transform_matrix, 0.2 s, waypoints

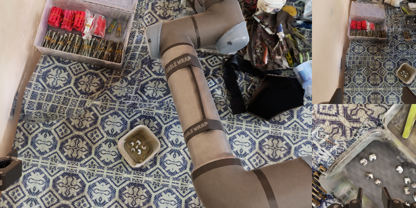R 819 -50 41, 0 0 -100, 72 -69 0, 31. L 373 304 449, 48 0 -88, 0 -100 1, 87. Camera 336 11 1161, 22 3 -98, 15 -99 0
right matrix: 0.690 0.724 -0.003 0.819 0.724 -0.690 0.000 -0.050 -0.002 -0.002 -1.000 0.041; gripper: 0.031
left matrix: 0.878 0.005 0.480 0.373 0.008 -1.000 -0.004 0.304 0.479 0.008 -0.878 0.449; gripper: 0.087

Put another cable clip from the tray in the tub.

right matrix: 0.690 0.724 -0.001 0.827 0.724 -0.690 -0.001 -0.041 -0.001 -0.001 -1.000 0.020; gripper: 0.020
